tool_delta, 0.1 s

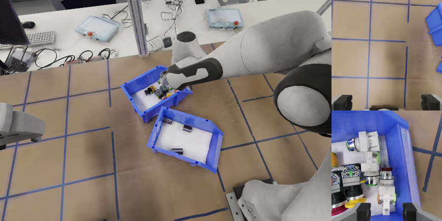R 68 677 474, -2 100 1, 90 2 43, 35. L -393 412 94, 2 100 1, 97 -2 24, 78. Camera 799, 0 91 41, 100 0 0

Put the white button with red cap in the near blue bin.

R503500505501501499500
